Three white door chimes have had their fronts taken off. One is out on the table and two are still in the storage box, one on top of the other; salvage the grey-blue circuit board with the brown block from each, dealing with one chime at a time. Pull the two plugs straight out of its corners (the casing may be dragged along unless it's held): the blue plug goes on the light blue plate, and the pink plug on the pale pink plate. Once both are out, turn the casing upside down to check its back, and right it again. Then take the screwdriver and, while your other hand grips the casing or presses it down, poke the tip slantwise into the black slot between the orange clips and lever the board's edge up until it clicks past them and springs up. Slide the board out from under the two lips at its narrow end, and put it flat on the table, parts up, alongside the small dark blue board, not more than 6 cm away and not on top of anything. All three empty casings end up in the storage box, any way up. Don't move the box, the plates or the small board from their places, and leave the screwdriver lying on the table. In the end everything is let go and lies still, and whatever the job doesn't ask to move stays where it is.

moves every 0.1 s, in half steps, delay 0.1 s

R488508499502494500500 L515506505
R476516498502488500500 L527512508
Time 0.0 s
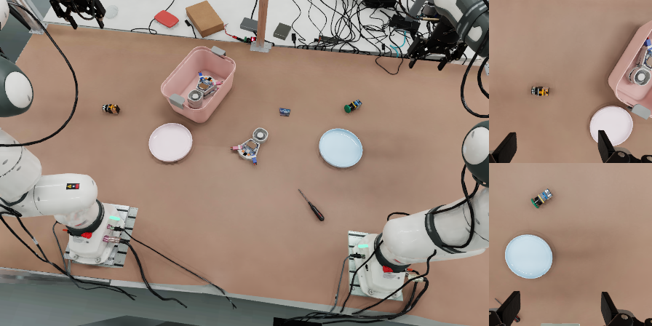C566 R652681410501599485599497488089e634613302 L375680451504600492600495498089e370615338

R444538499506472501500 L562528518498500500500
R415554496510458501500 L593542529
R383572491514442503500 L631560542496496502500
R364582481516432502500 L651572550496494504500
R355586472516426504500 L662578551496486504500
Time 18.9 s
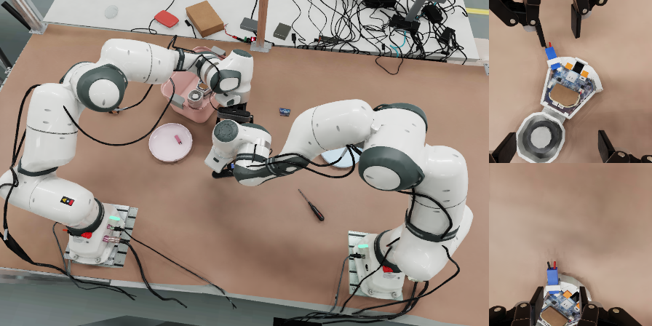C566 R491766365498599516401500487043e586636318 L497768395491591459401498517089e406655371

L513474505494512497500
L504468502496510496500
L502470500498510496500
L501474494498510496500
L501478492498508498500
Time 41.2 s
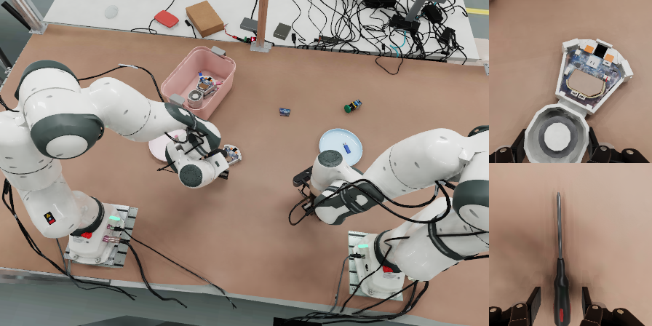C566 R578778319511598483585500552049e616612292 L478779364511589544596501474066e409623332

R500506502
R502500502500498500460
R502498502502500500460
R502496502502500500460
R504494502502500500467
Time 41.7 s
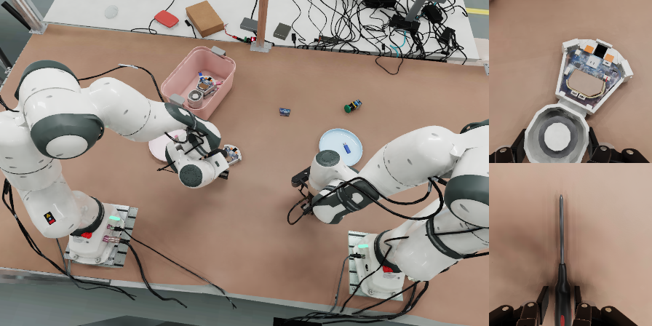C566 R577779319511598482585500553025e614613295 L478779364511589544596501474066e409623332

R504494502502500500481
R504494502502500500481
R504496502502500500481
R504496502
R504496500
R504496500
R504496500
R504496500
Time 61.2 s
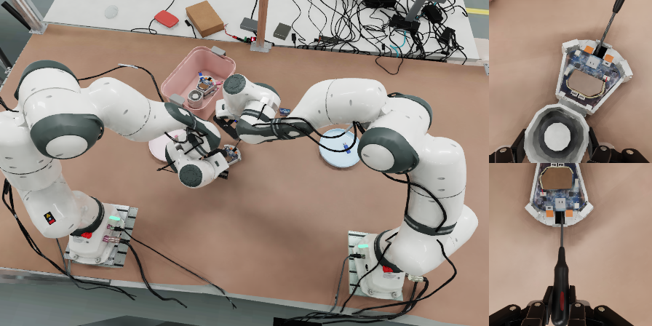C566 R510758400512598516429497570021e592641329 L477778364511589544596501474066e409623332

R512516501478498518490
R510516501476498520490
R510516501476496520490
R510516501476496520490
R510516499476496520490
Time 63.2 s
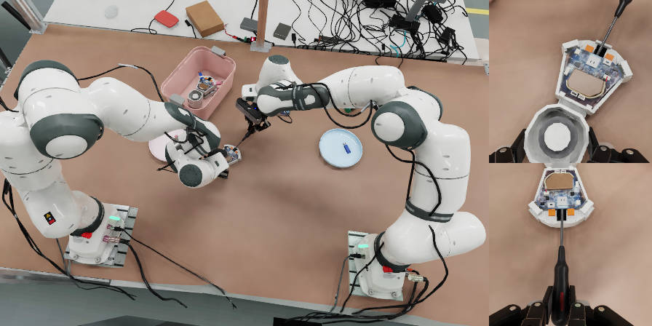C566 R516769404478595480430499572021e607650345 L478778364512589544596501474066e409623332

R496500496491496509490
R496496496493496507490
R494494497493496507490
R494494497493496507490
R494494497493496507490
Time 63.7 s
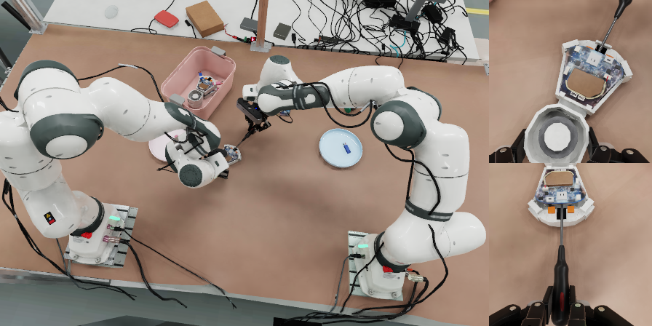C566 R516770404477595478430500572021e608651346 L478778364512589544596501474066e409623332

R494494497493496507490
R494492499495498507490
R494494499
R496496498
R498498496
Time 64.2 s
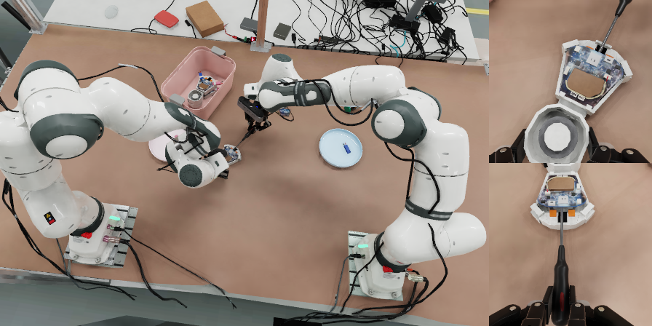C566 R515770404475593475429500571021e609652347 L478778364512589544596501474066e409623332

R498498496
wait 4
R506500503
R509498507
R518492516
R527488526
R538482539
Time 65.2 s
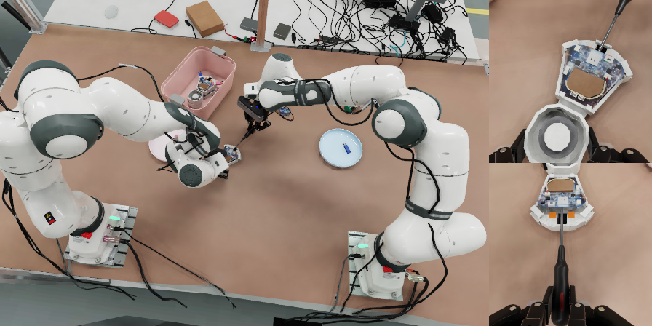C566 R515769405474593475429500571021e609652347 L477778364511589544596501474066e409623332

R545478546
R544478544
R542480540
R531484531 L500500500500500500520
R524488522 L500500500500500500520
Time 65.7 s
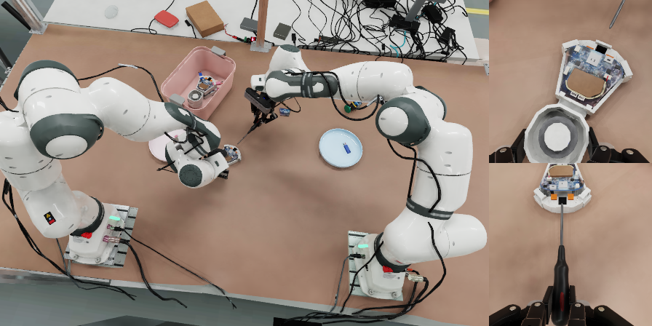C566 R522766411474593475429500571021e612652348 L477778364511589544596501474066e409623332

R513492513 L500500500500500500520
R509496507 L502500500500500500513
R506498503 L502486502
R506498503 L502474502
R506498503 L501442508
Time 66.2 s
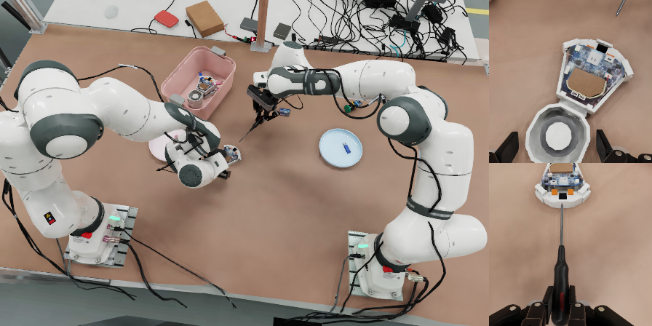C566 R524765414474593474429499571021e613652348 L477779364511589544596501474086e409623332

R506498503 L499410512500500498500
R503500512502510498490 L493368529500498498500
R500500520500520500490 L484338542500498496500
R494500539500548500490 L474320561498498496500
R487500555500572502490 L465314574498496496500
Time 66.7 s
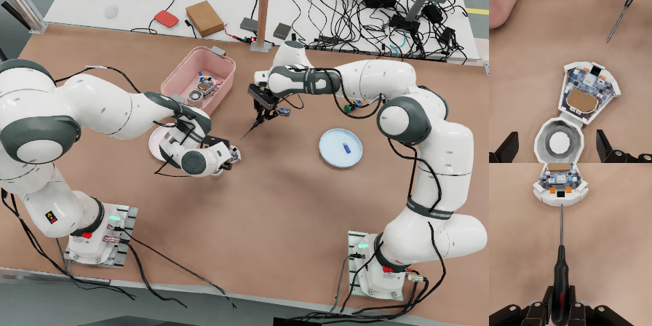C566 R524765415472593475433500574021e613653348 L478763368508591541597502475086e399617326

R480502564500596504490 L456328591498496496500
R476504565498612504490 L453346603498494496500
R475506551498622504490 L449382621496492498500
R473504535498626504490 L449412637494490501500
R471498513500628504490 L451446657492490503500
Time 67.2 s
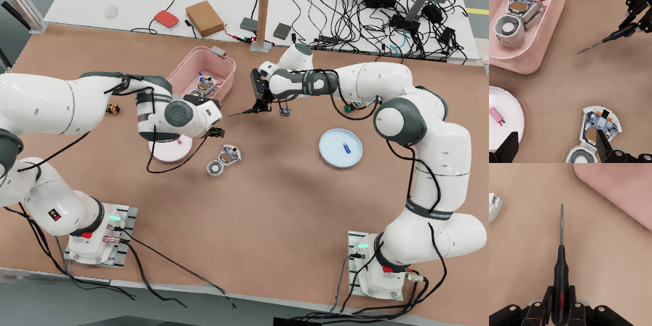C566 R519766430458591496490500600021e610652347 L471735386508592538598500479086e381610313

R472492497502628504490 L456470673490488503500
R470488477505628506490 L463488682488488503500
R473490466504620504490 L470504690486488503500
R483484467507592505490 L491512641488492503500
R480490462509590505490 L492522645488492503500
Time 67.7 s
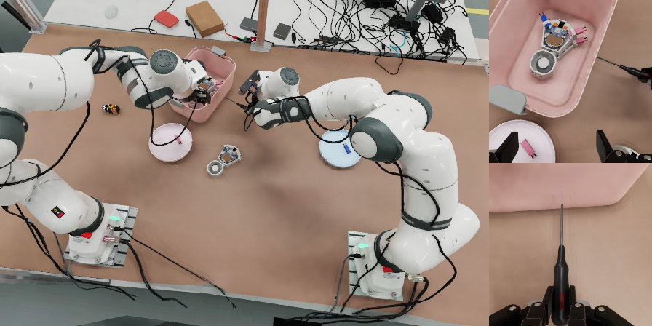C566 R510768431466590528564500577021e592648336 L458728414505594533599500486086e381611319

R484502461509590505490 L490524654488490501500
R495504470509576505490 L496518623492492501500
R487516469511568505490 L488518630492492503500
R483530471509562505490 L488522628492492503500
R497542484508550501490 L491518613492494503500
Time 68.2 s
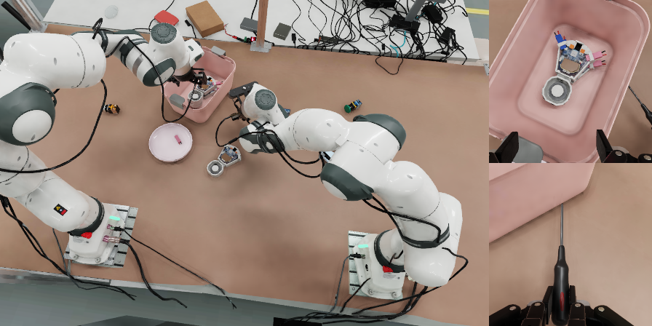C566 R505768422482588543593500538021e572649316 L453731435503596527600500491086e387615332

R502546498508536499490 L494516603494494501500
R503542512506520501490 L501514574
R506536520506512501490 L507510550
R506526524504508502490 L509506533
R504518524506506501490 L508502525
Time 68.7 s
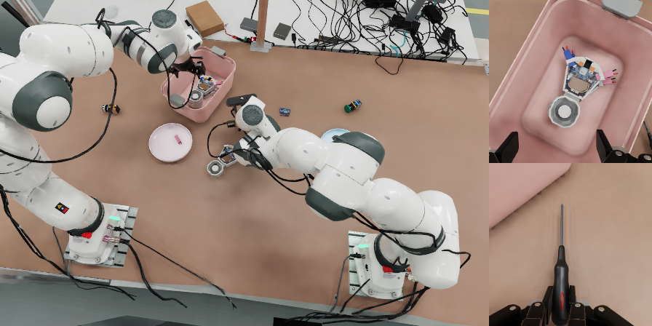C566 R504775418490588547598499522021e564656308 L451733446502597524600500493086e391619340

R502512520506504503490 L506500522
R500510518504504504490 L504500518
R500506516504504504490 L501502512
R500504516504504504490 L501502506
R500504516504504504490
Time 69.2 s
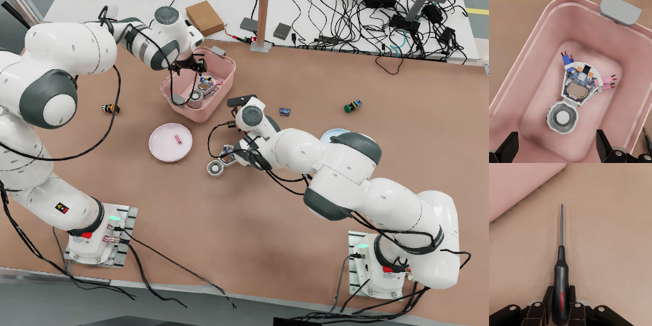C566 R504777419491588547598499521021e563658309 L452733450501597524600500494086e392620343

R499504514504504504490
R499504514504504504490 L498498496
R499504512504502504490 L498498496
R499504510 L500498496
R501502506 L500498496
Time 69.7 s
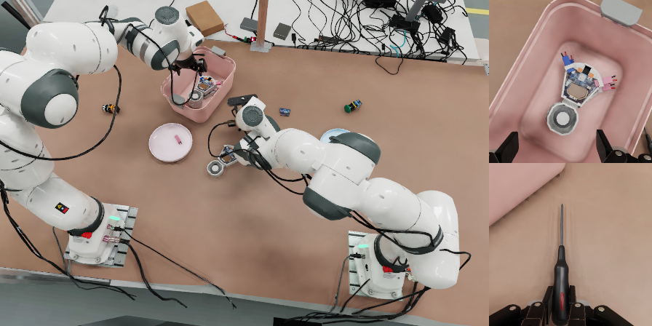C566 R504778421491587548598500519021e563658309 L452734450501597524600500494086e392620343

L498498496
L498498496
R498498496 L498498496
R498498496 L498498496
L498498496
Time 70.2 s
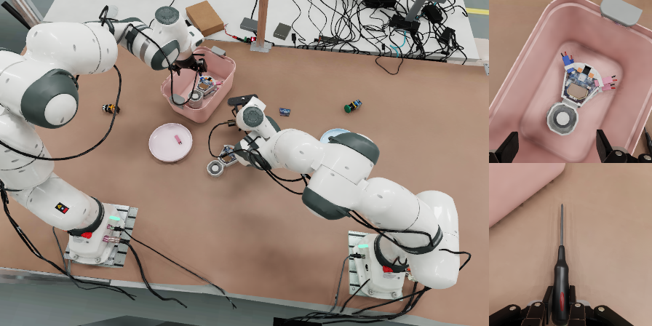C566 R504778422490587549598500519021e563659309 L452734450501597524600500494086e392620343

L498498496
L498498496
L498498496
L500498496
L500498496
L500498496
L498498496
L498498496
L498498496
L498498496
hold
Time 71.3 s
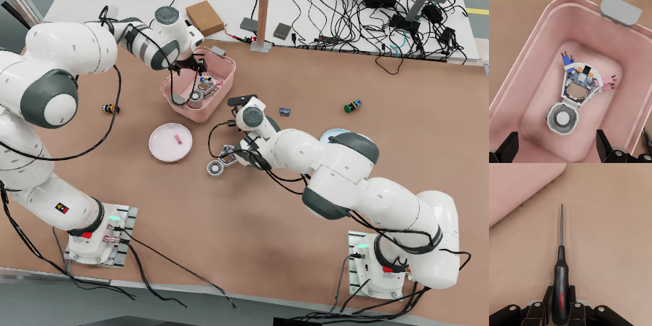C566 R504778421490587549598500520021e563659309 L452734450501597524600500494086e392620343

hold
hold
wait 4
R504500498
R504500498
R504500498500500498524
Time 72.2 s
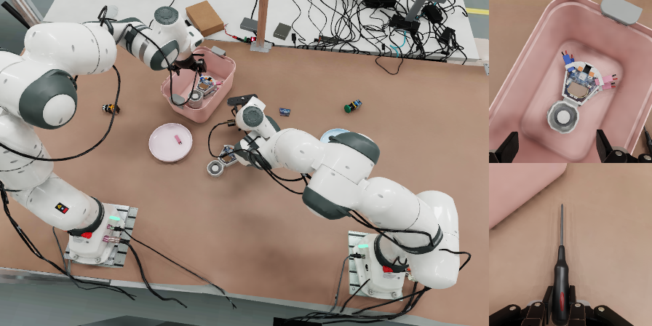C566 R504778422490587549598500520021e563659310 L452733449501597524600500494086e392620342

R504500498500500498524
R504500498500502498524
R504500498500502498516
R504502498
R504500498
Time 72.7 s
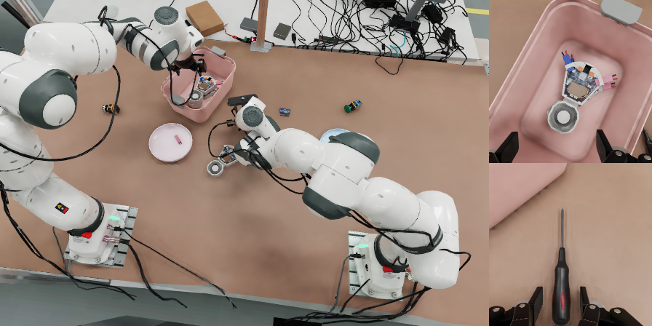C566 R504778421490587549598500519045e563659309 L452733449501597524600500494086e392620342

hold
hold
hold
hold
hold
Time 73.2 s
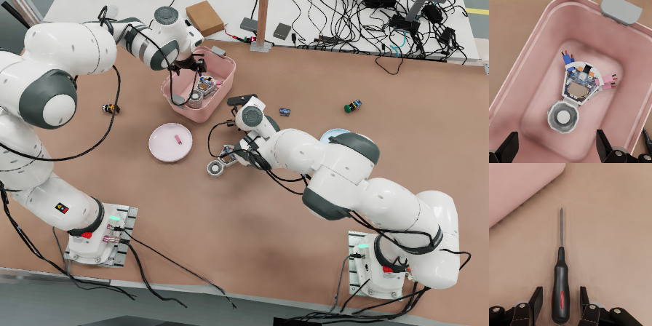C566 R504778421491587549598499519045e563659309 L452733449501597524600500494086e392620342

hold
hold
hold
R498490502
R498478502
R493456495490502499500
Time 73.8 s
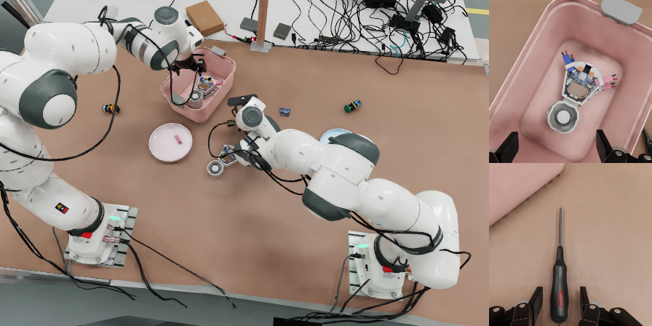C566 R505777421491587549598499519045e563658309 L452733449501597524600500494086e392620342

R491440487478504498500
R471432465464516499500
R451428448454526500500
R426446419450546505500
R408470396452564507500
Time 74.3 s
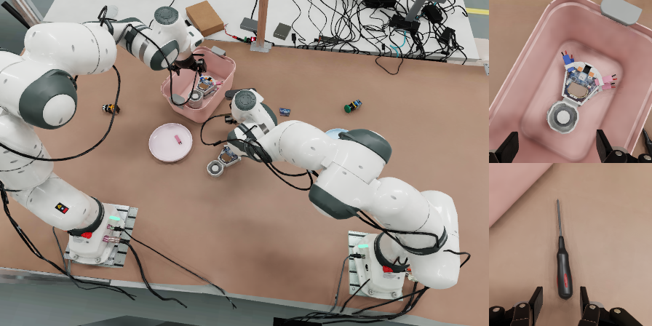C566 R504770416497593536599498511045e566653308 L452733449501597524600500494086e392620342

R408496372459582512500
R414514355463592514500
R436522359471592513540
R458522371475588514540
R477514404483570512540
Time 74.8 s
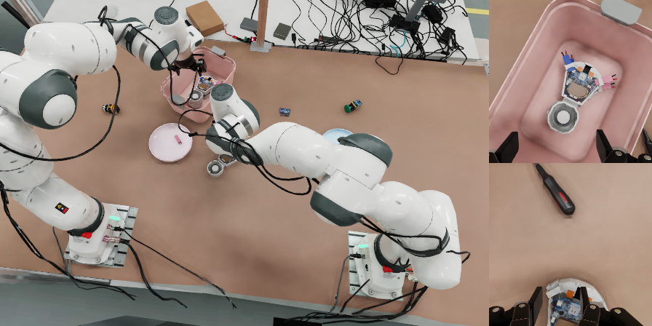C566 R492765389505600508589499455052e565650303 L452733449501597524600500494086e392620342

R495508428487554511530
R502500456491532509517
R500494476493516509500
R495492488495508509500
R489494493495504509500
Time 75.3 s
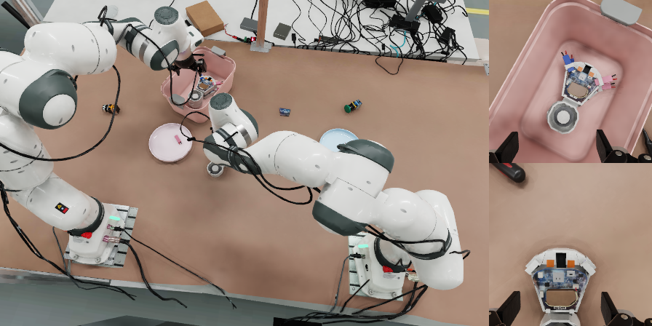C566 R492767378504600502573498432088e565649299 L452733449501597524600500494086e392620342

R485496493497502508500
R485498493497502508500
R487498495497500508500
R490498497499498506500
R494498499
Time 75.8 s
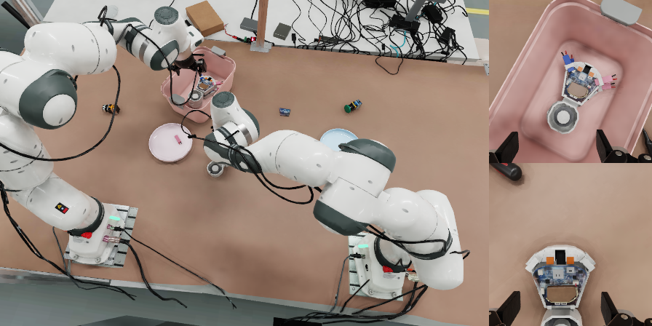C566 R491767378502600500571499430088e565648299 L452733449501597524600500494086e392620342

R496500498
hold
hold
hold
hold
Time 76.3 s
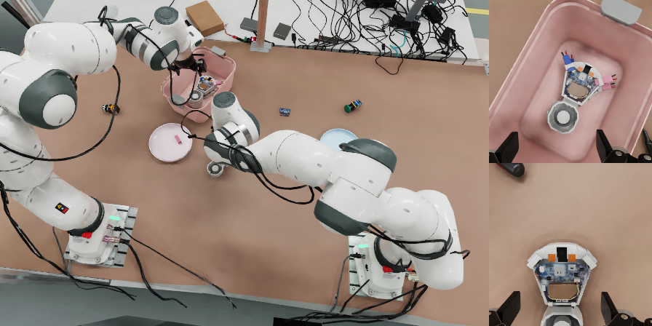C566 R490767377500600500572500431088e565647299 L452733449501597524600500494086e392620342

hold
hold
R500506502
R498510502
R498520502
R498530502
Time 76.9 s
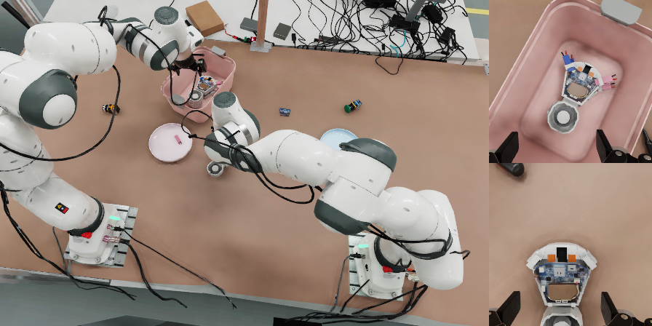C566 R491767377500600499572500431088e565648299 L452733449501597524600500494086e392620342

R498540504
R499548506
R497548510
R497548512
R495540513
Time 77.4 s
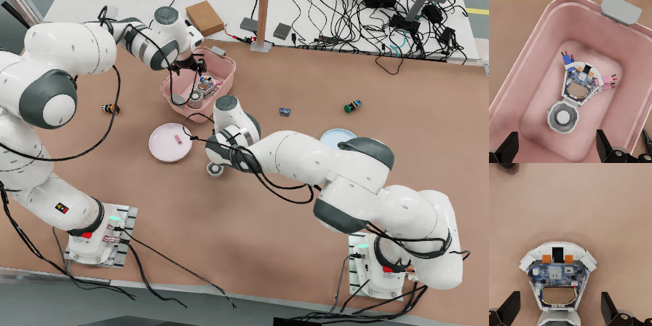C566 R491771376499600498572500431088e565648300 L452733449501597524600500494086e392620342

R495534513
R493526513
R493520513
R493516513
R493516513
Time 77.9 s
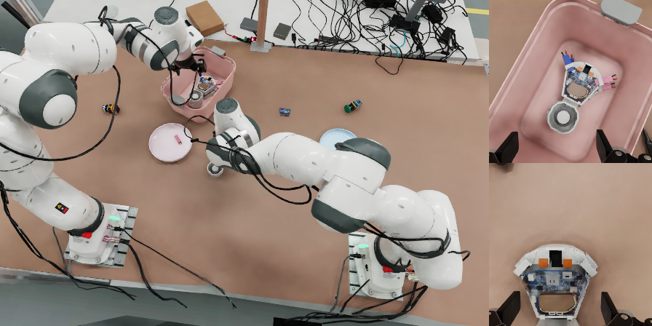C566 R491774376499600499572500431088e564650300 L452733449501597524600500494086e392620342

R493516513
R493516513
R491514513
R491512511
R491506511502500498460
R495502507502500498460
R498498504500502500460
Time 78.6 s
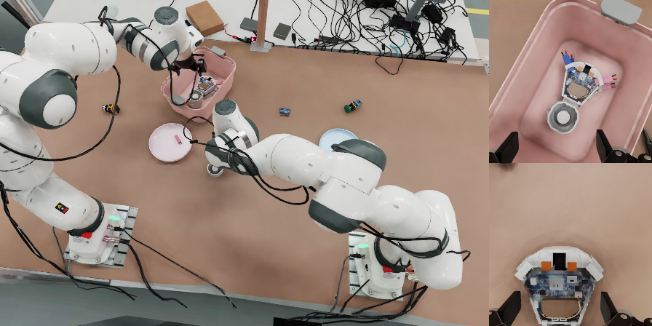C566 R490777377500600499573500431088e563652301 L452733449501597524600500494086e392620342

R502496500500502500460
R504496498500502498460
R504496498500502498460
R504496496500502498460
R504498496
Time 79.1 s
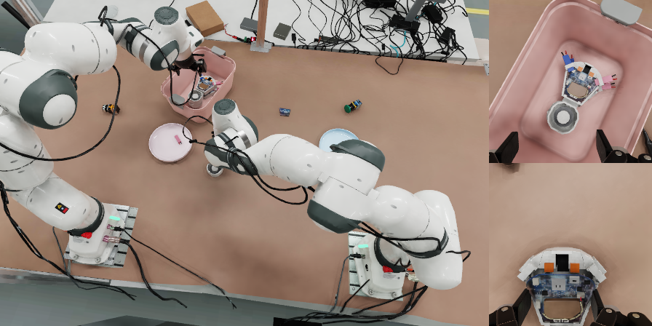C566 R490777378500600500573500431069e563653301 L452733449501597524600500494086e392620342

R504498496
R502498496
R502498496
R502498498
hold
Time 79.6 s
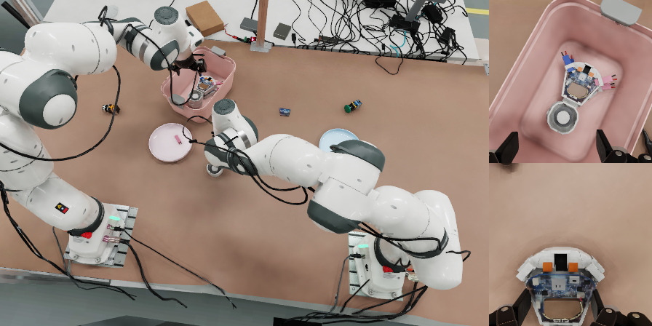C566 R490777378500600500572500431069e563653301 L452733449501597524600500494086e392620342

R504498502
R506498503
R509496505
R509496507
R511492509
R513486509
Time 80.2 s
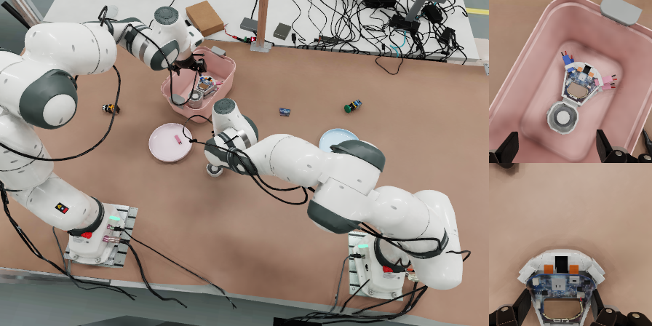C566 R490776379500600500572500430069e563653301 L452733449501597524600500494086e392620342

R513482507
R513478505
R510476501
R508476497
R508480495
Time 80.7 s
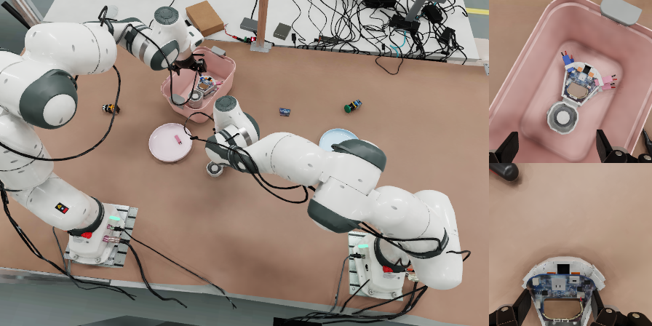C566 R492775381501600501571500429069e563653301 L452733449501597524600500494086e392620342

R507484493
R507486493
R507488493
R507488493
R507490493
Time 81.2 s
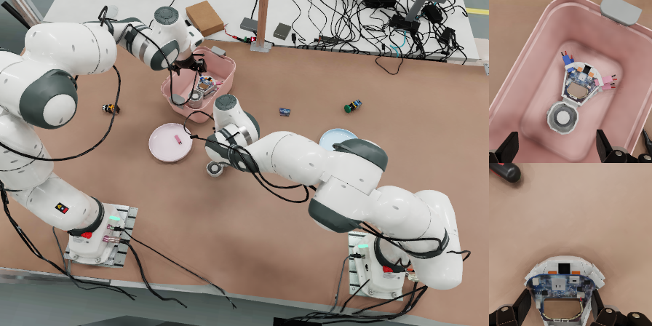C566 R492773381501600501571500430069e563652301 L452733449501597524600500494086e392620342

R507492493
R507498493
R505502493
R502504496
hold
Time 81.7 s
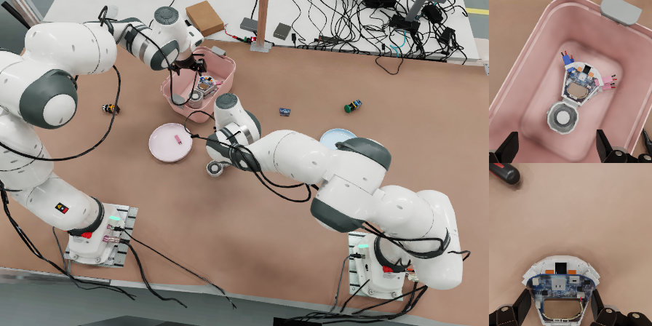C566 R493772380501600500572499430069e564650301 L452733449501597524600500494086e392620342

R496502502
R496502504
R497500506
R497500506
R497500506
R498500504
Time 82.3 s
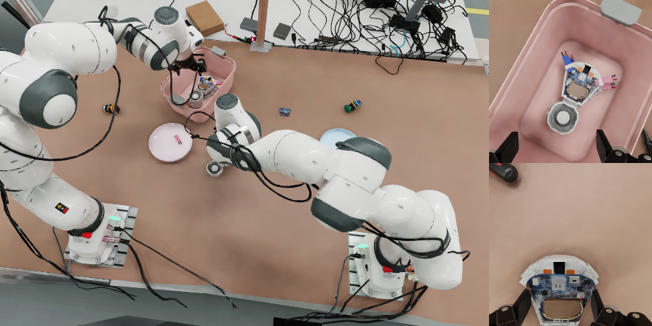C566 R493772380501600500572499431069e564650301 L452733449501597524600500494086e392620343

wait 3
R498490500 L500512500
R500482500 L500522500
R513468511498496500490 L500546500
R528456517496494502490 L500568500
R562456538494488503490 L500590502
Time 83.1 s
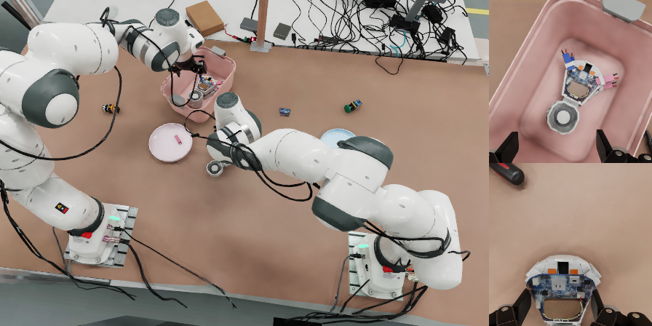C566 R492770381500600501573501432069e566649302 L452736449501597523600500494086e393621344

R595460551492484503490 L500606498
R629478568488478503490 L498602496
R648492578486474503490 L497590494
R656506582484472505490 L495562494
R652512582484470505490 L495540494
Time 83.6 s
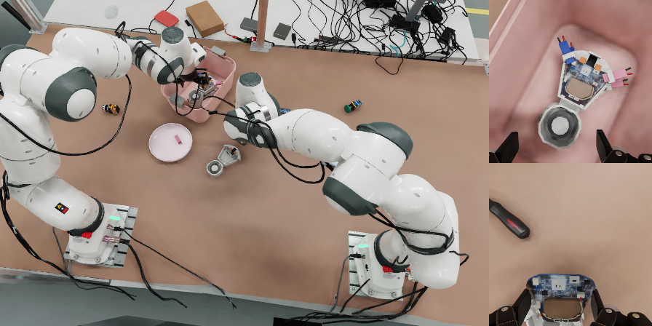C566 R511765395497600497582501442069e573643309 L453755450502598522600499494086e397627351

R646516579485470507490 L495516494
R638516577485470507490 L496502496
R634516578485470507490 L496494496
R630514582483470508490 L496494496
R627514588484470505490 L494494497
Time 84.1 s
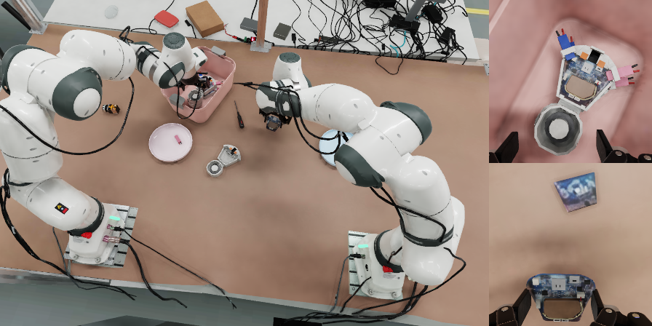C566 R542768413496599489592500461069e583643323 L453759450502598522600499494086e398629353

R626518599484470505490 L494494497
R622528603486470501490 L495496494
R618538603486472499490 L495496490
R595550589488476497490 L495496490
R573556575490478497490 L493496491
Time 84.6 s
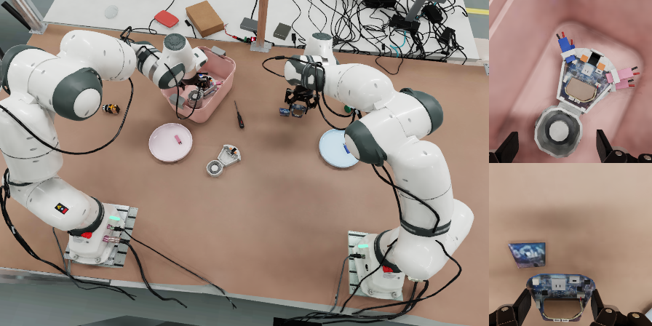C566 R566767427494598481597502477069e593646335 L453759450501597524600500494086e399629353

R541560552492484497490 L493494493
R515560533494488497490 L495492494
R498556518496494496490 L498492496
R491550511496496496490 L500494498
R491542507
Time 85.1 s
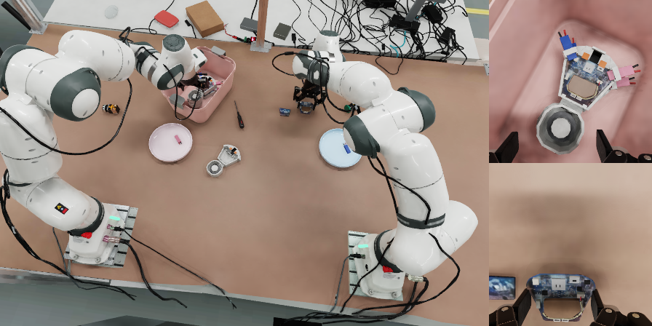C566 R578775437495597477599501486069e597657345 L452758449502597524600500494086e398628352

R493536509
R495532509
R497528510
R497526510
R497522510
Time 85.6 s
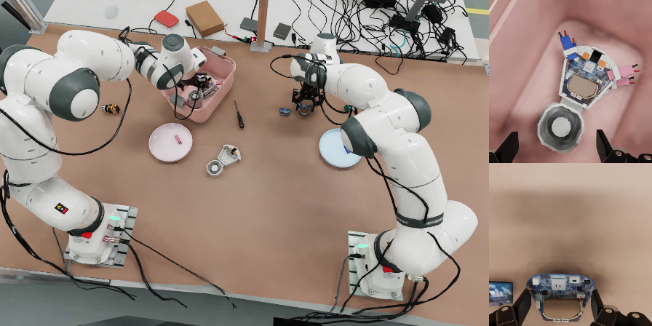C566 R577778436496597476599501487069e597659345 L452758449502597524600500494086e398628352

R497522508
R495522509
R495520507
R495514507
R496506504
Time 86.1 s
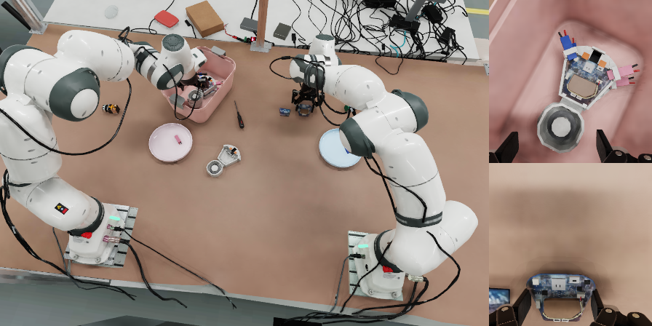C566 R577780437497597476599500487069e596662346 L452758449502597524600500494086e398628352

R496498502
R498492500
R498492498
R500494496
R500496496
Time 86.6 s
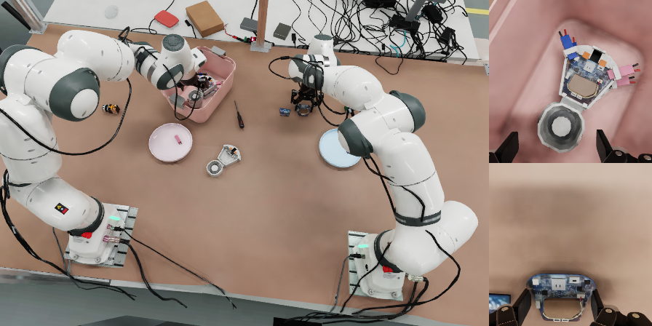C566 R577781438497597475599500488069e596664347 L452758449501597524600500494086e398628352

R502496496
R502496496
R500496496
R499496494
R499496494
R499496494
R499496494
R499496494
R501498494
R502498496
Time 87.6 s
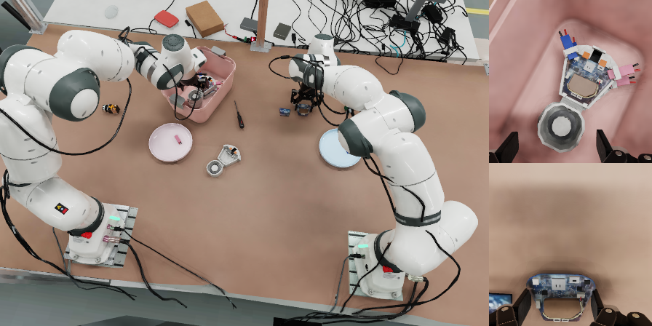C566 R576781438497597475599500487069e596664347 L452758449501597524600500494086e398628352

R504500496
hold
hold
hold
hold
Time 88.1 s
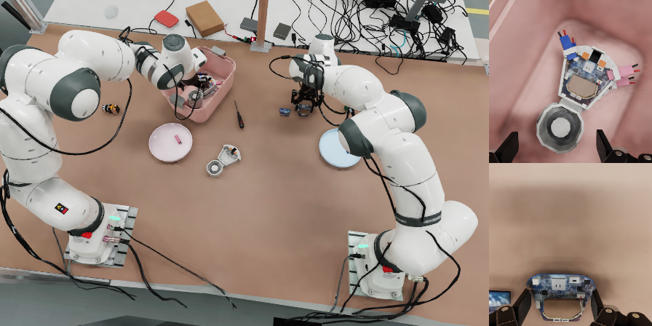C566 R577780437497597475599500486069e596663347 L452758449501597524600500494086e398628352

hold
hold
R498502502502498500514 L498506500
R498502502502498500514 L500512500
R500502504502498500514 L500526502
R500500502502500500510 L500538504
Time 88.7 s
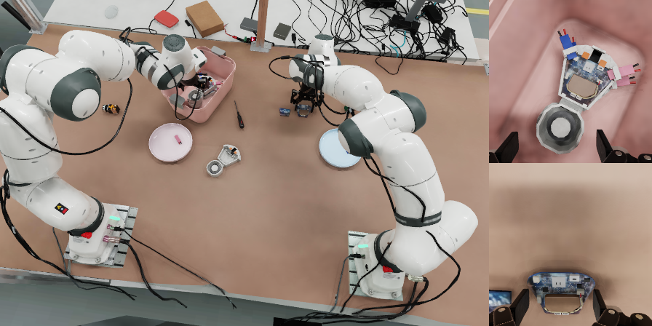C566 R576780437497597475599500486073e596663347 L452758449501597524600500494086e398628352

L503550508
L505556512502502500500
L505554512
L505546514
L503532512
